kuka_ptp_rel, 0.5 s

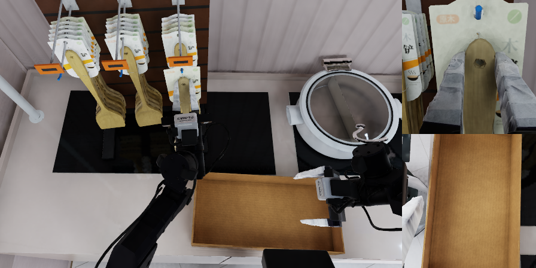R joints 35 99 -123 74 32 -49, 241 -73 328, 4 74 -67, 100 1 7, 100. L joints -29 95 -77 -53 32 19, 438 211 491, 91 12 39, 13 -99 0, 25. Camera 72 161 1042, 42 2 -91, 3 -100 0

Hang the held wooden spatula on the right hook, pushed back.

R: GRIP(100.7)
L: PTP_REL {A1 1.08, A2 1.27, A3 -0.01, A4 -0.84, A5 -1.00, A6 -0.41}
L: GRIP(41.9)
